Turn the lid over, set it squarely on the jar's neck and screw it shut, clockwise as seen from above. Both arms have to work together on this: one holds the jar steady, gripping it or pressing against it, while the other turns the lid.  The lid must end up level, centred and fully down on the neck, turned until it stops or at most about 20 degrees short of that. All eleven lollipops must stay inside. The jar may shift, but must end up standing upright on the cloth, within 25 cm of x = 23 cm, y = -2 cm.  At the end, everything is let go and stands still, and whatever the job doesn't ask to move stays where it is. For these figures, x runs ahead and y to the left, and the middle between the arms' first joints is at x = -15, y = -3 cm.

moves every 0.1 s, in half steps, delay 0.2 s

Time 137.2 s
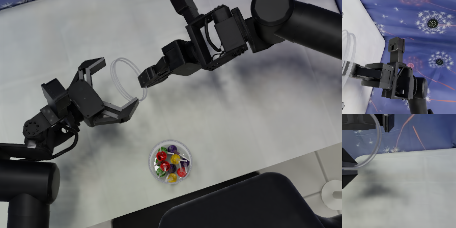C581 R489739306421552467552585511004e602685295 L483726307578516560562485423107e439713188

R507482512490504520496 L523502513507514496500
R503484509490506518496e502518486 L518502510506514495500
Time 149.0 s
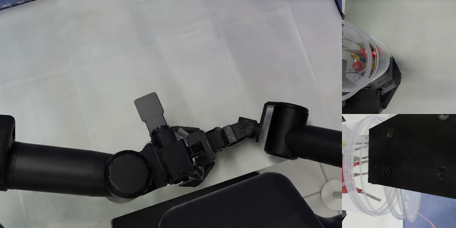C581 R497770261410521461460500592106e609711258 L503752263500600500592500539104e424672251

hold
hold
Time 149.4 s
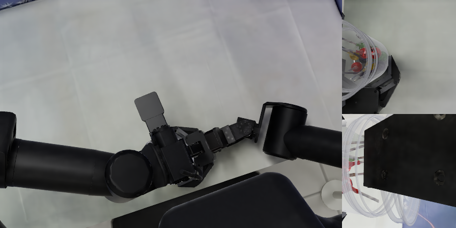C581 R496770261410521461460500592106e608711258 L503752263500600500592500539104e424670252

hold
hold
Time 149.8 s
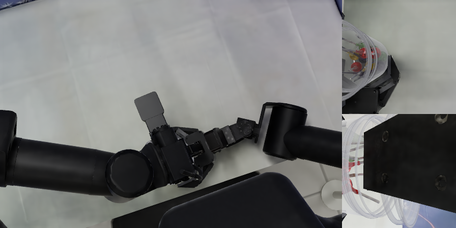C581 R496770261410521461460500592106e608711258 L503752263500600500592500539104e424670253

R502500501500500500473
R502500501500500500480
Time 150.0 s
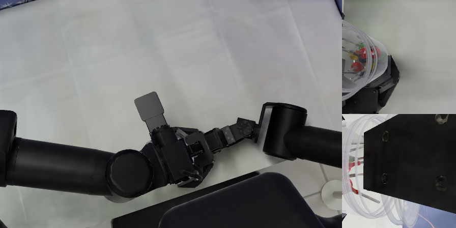C581 R496770261410521461460500592103e608711258 L503752263500600500592500539104e424670253

R502500501500500500482
R502500501500500500482
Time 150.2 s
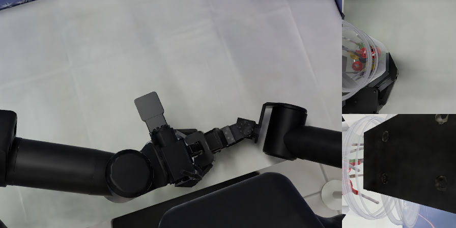C581 R496770261410521461460500592098e608711258 L503752263500600500592500539104e424670253

R502500501500500500482
L500506500
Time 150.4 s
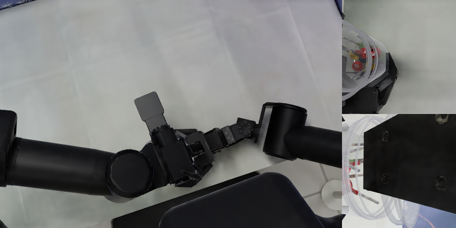C581 R496770261410521461460500592098e608711258 L503752263500600500592500539104e424670253

L499510502
L498510501
L500512500
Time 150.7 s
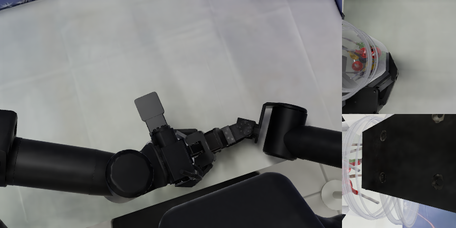C581 R496770261410521461460500592098e608711258 L503753263500600500592500539104e424670253

L500514500e509490513
L500510500e509486513
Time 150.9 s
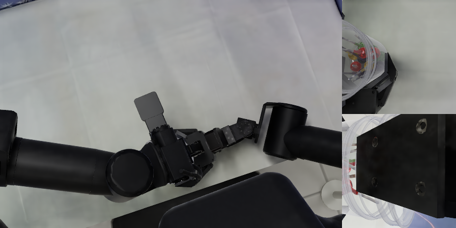C581 R496770261410521461460500592098e609711258 L503753264500600500592500539104e425670253

L497508503
L498512501
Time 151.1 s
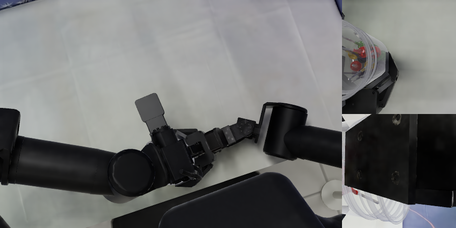C581 R496770261410521461460500592098e609711258 L503755263500600500592500539104e425669254

L498510499
L500510500
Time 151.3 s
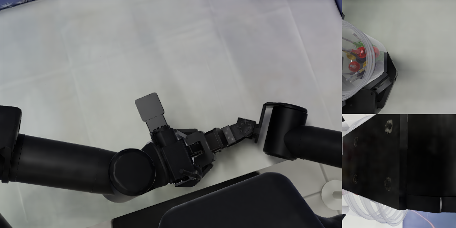C581 R496770261410521461460500592098e609711258 L503756264500600500592500539104e426669255

L500512500
L501512498
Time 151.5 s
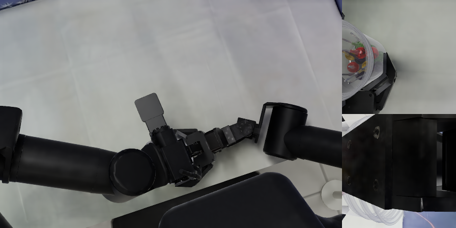C581 R497770261410521461460500592098e609711258 L503756264500600500592500539104e426669255

L498510499e507496506
L498510499e506494508
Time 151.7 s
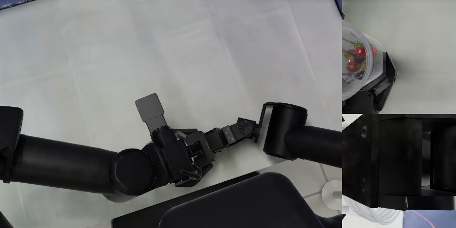C581 R497770261410521461460500592098e609711258 L503757264500600500592500539104e426669255

L500500500
hold
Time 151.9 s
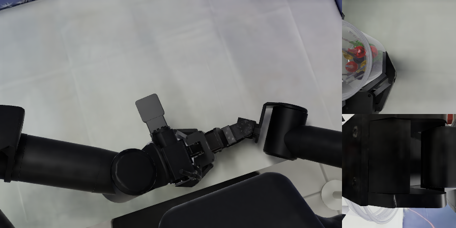C581 R497770261410521461460500592098e609711258 L503758264500600500592500539104e427669255

hold
hold
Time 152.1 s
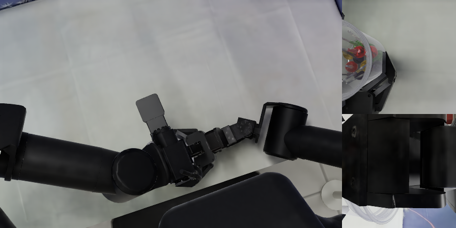C581 R497770261410521461460500592098e609711258 L503758264500600500592500539104e427668256

L500502500500514500490
L500502500500528500490
L499500502500542500490
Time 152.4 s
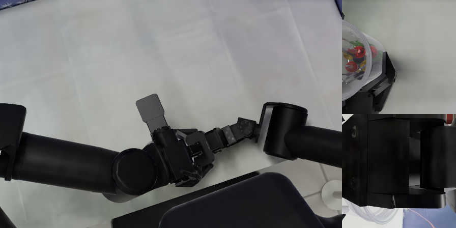C581 R497770261410521461460500592098e609711258 L503758264500600500593500538104e427668256

L499500502500552500490
L499498502500554500490
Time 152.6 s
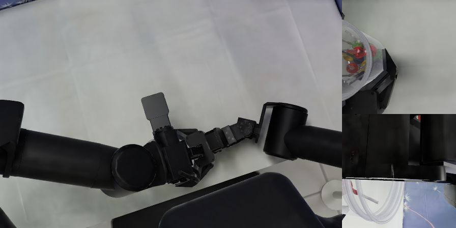C581 R497770261410521461460500592098e609711258 L503758264500600500597500526104e427665257

L499498502500554500490e509476513
L499500502502554501490e511482512
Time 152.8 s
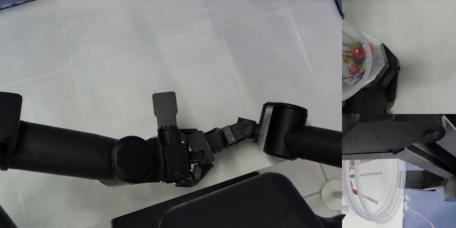C581 R497770261410521461460500592098e609711258 L503758264500600500600500506104e428662259

L499504502501552498490
L499502502500554500490
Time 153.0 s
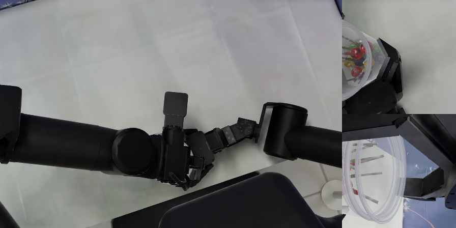C581 R497770261410521461460500592098e609711258 L503758264500600500599500486104e430659261

L499500502500554500490
L499502502500554500490e521494513
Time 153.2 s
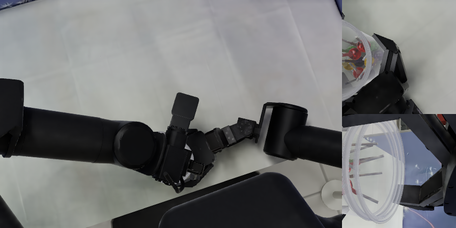C581 R497770261410521461460500592098e609711258 L503758264501600500594499467104e432656262

L499502502502552501490e518504510
L502502501500552500490
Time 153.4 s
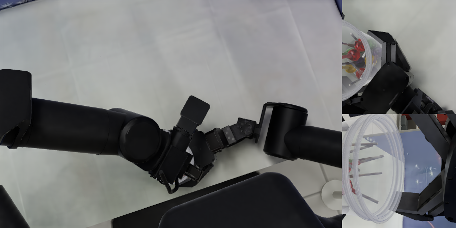C581 R497770261410521461460500592098e609711258 L503758264501600500585499448104e435654265

L502500501500554500490
L501500502500554500490e520506510
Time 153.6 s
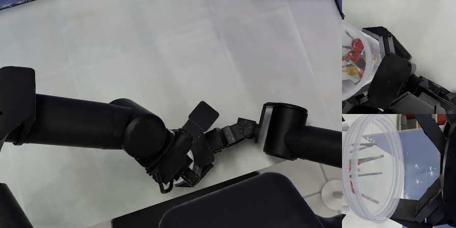C581 R497770261410521461460500592098e609711258 L503759264501600500574500432104e437654266

L501498502500552500490e513516504
L502500501500550500490
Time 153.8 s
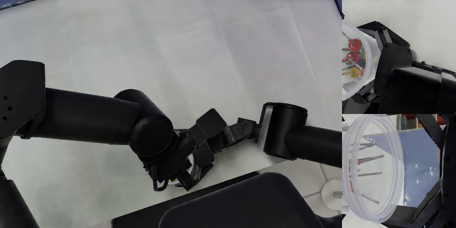C581 R497770261410521461460500592098e609711258 L503759264501600500558500419104e440653267

L502500501500552500490
L502500501500554500490
